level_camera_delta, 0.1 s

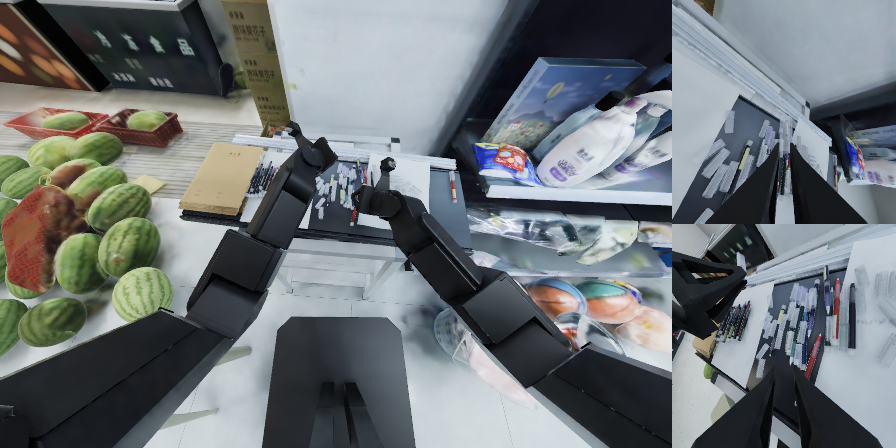R 64 458 340, -48 61 63, 85 50 17, 20. L -16 418 461, 37 50 78, 72 -69 10, 11. Base. Camera 531, 1 88 48, 100 -1 0

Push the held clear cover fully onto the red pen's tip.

R502508491497510488501 L500500500500500500496 B500500500
